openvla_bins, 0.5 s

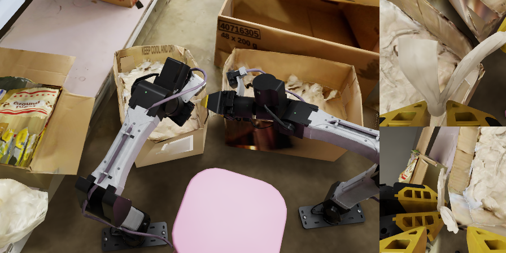R 48 -62 1007, -91 -11 39, 38 14 92, 31. L -22 -51 1024, 24 5 97, 76 61 -22, 11. Camera 1145, 0 -52 -86

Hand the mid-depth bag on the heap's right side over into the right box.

117 126 132 128 128 128 86 128 127 127 129 128 128 21
